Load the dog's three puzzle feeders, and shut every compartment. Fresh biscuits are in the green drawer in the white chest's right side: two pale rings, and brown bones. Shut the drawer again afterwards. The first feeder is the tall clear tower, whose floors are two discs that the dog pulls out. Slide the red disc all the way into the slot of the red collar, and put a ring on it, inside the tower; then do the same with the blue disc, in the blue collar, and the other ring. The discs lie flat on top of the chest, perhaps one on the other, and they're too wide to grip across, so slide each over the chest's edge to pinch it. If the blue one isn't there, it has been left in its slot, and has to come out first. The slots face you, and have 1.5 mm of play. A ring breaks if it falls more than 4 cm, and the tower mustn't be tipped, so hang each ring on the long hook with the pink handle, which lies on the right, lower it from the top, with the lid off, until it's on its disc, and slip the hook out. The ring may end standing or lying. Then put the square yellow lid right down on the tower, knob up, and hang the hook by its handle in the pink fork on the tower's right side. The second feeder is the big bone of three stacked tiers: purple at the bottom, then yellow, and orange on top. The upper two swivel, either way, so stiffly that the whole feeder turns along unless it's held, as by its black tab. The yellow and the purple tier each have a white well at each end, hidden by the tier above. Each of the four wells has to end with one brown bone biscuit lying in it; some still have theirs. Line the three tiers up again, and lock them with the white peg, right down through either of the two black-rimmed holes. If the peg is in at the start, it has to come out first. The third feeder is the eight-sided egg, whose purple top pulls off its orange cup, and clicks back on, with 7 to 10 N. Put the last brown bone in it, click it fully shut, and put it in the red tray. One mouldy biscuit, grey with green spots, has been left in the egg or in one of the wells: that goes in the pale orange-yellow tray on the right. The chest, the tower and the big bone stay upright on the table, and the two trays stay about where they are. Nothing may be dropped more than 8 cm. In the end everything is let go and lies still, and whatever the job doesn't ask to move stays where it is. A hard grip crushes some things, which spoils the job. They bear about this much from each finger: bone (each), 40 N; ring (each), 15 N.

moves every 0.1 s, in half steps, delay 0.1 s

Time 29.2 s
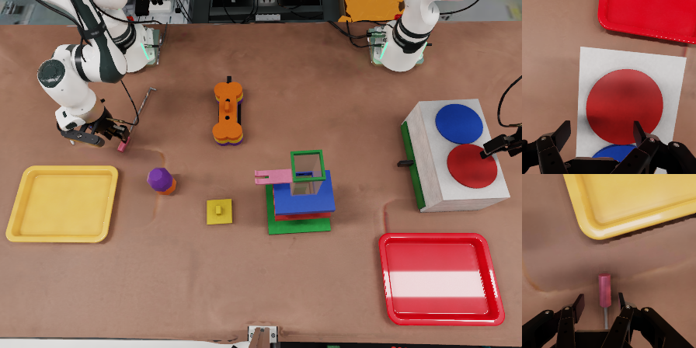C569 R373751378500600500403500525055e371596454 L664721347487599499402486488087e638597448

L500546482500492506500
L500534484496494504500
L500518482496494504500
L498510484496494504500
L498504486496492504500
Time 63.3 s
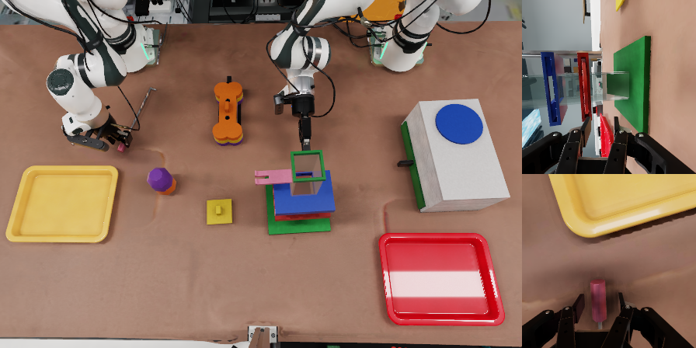C569 R372762379499600500403500526037e365600442 L540736360507537407501593537036e593612441

R506506500502500498463 L687462546574490499500
R500498500500500500478 L678476538572490499500
R500498502500500500477 L670486528572488499500
R500480502500500500478 L660498514572488499500
R500464502 L652506502572488501500
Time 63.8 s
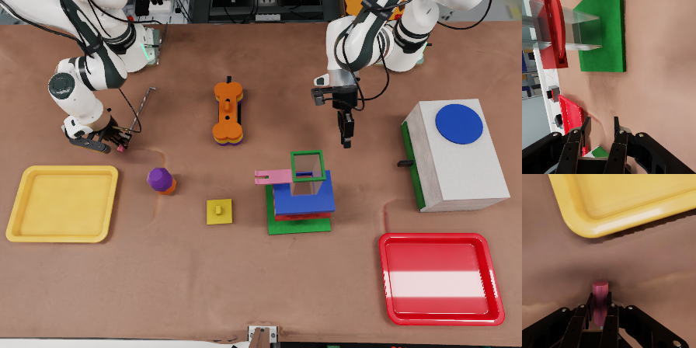C569 R373763378501600500404501526023e365600442 L574733363514579440502561579036e620597454

R500430500 L646512492570490503500
R494398500 L646516486572490503500
R486354490 L644520484572490503500
R480372494498496508490 L612514491558492503500
R482352490496496508490 L620516485562492503500e506506468
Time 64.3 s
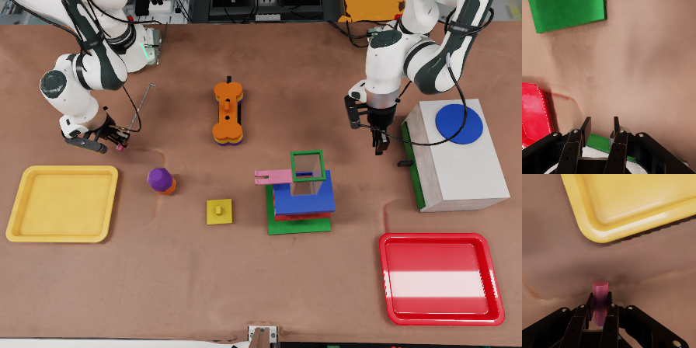C569 R374751375502600502404502527023e369597449 L594736361517594470500530595036e626596454

R500350468496496506490 L620530483558492501515
R519340440 L614548479554492499515
R541346406 L586570483536494500514
R559358383 L560586487522494500500
R569378371 L528572496512494500500
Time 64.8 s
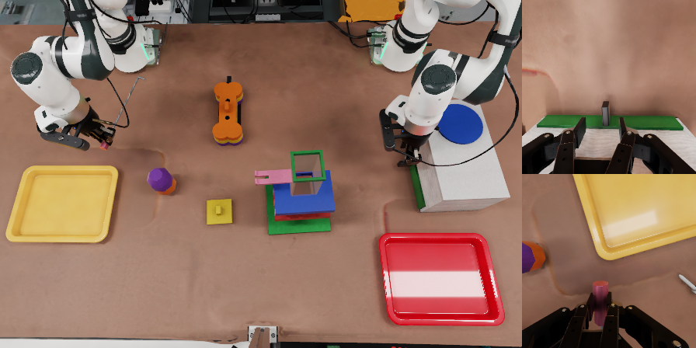C569 R377725362499600499403500526023e375595461 L616742358518598498499503600050e627598447

R568396363 L506546498506494502500
R570410355 L496520496504494504500
R570416347506500496490 L494504494502494504500
R572418343506500496490 L494498496500494504500
R572416343506500496490 L494498500502494504500
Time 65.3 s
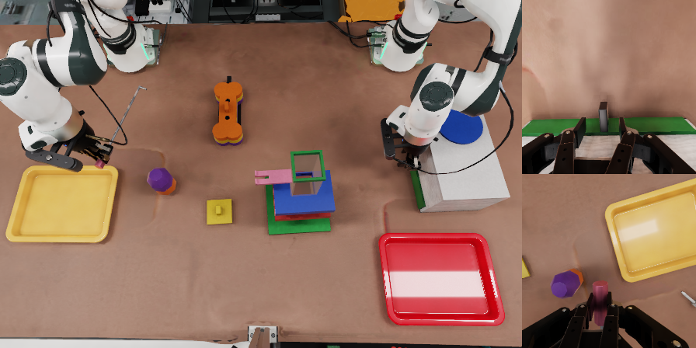C569 R389706336498600498403499526022e371598449 L617748357519598500499500600050e624600441

R570420355506498496490 L496500502502494504500
R566422367506498496490
R557432389506498496490
R547440407
R529456442
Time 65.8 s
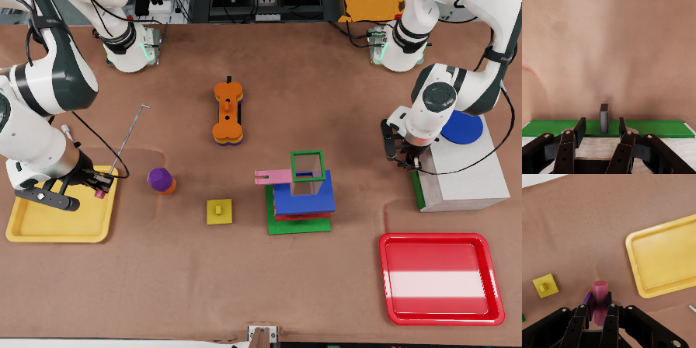C569 R399695312499600499403500526022e367606429 L617748357517599501496500600050e624600441

R518468468
R508476490
R504478502
R504476506
R504476508
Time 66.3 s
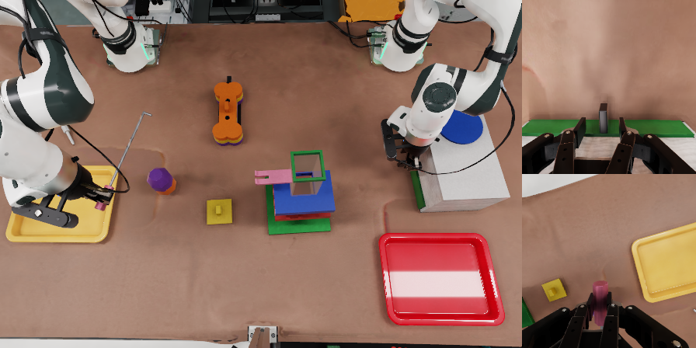C569 R401693308501600501403500526022e366611422 L617748358517599501496499600050e624600441

R504478506
R502484506
R500490506
R498496506
R498498506
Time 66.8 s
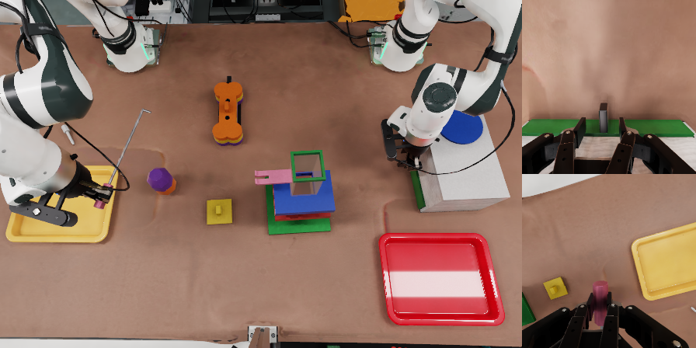C569 R402691308500600501403500525022e367611422 L617748358517599501496499600050e624600441

R498498506
R498498506
R498498506
R496500504
R496502504
R496504504
R496504504
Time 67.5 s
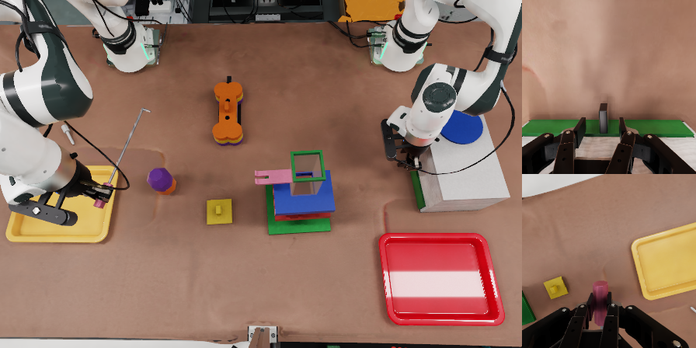C569 R402691308500600501403500525022e367611422 L617748358517599501496499600050e624600441

R496502504
R498500502
hold
hold
R502500496
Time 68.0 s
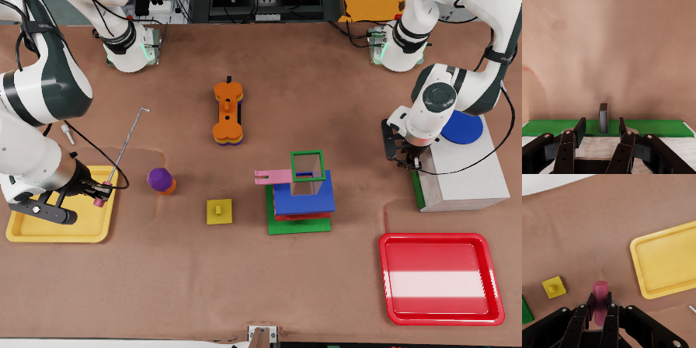C569 R401691309500600501403499525022e367611423 L617748358517599501496499600050e624600440

R502502496
R502502496
R502502496 L500512498
L500522498
L502536498
L502546496
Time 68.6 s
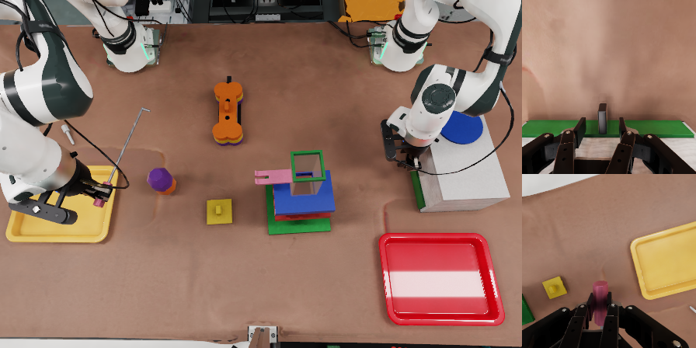C569 R401691309500600501403500525022e367610423 L617750358517598502496498600050e623601439

L502546494
L502540492496500500500
L500530492
L500522492
L500512492
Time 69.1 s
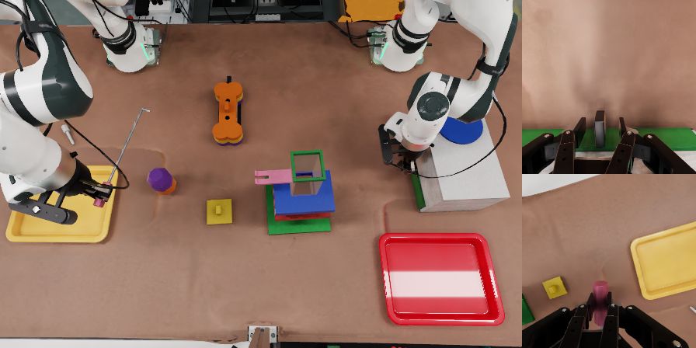C569 R401691309500600501403500525022e367610423 L618757358518598503497498600050e621603434

L498506494
L498502494
L498500494
L498500494
L498500496
L498500498496498500460
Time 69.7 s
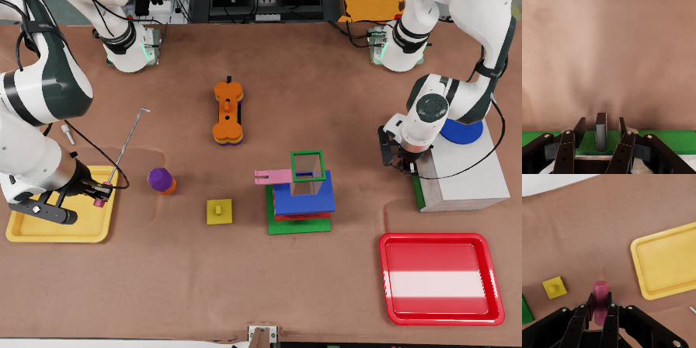C569 R401691309500600501403500525022e367610423 L617757357517598502497499600050e621604433

L500502500496498500460
L502502502498500500460
L502502504500500498467
L502500502498502500483
L504500502498502500485
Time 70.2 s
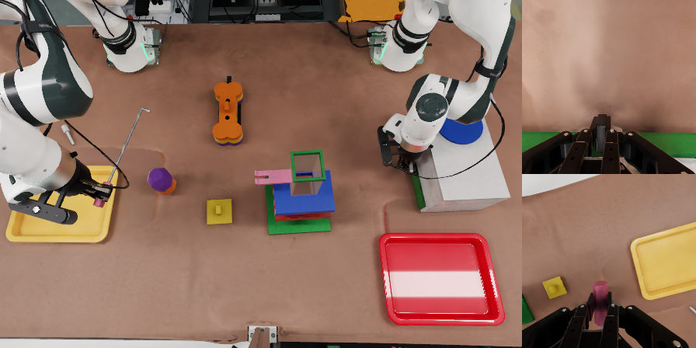C569 R401691309500600501403500525022e367611423 L617758357517599501496499600015e620604433

L504500502498502500485
L502500502498502500485
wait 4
L492500500
L480500500
L456500499
L434500499
L416500499
L406500497
L406500499
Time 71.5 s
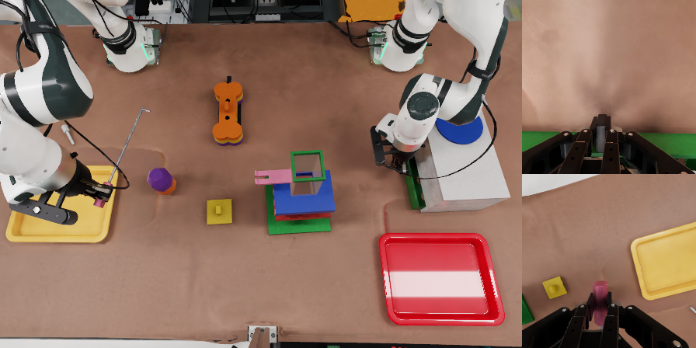C569 R401691309500600501403500525022e367611423 L607758357516599499496502600015e618605433

L410500499
L434500501
L440500501
L446500501
L448500503
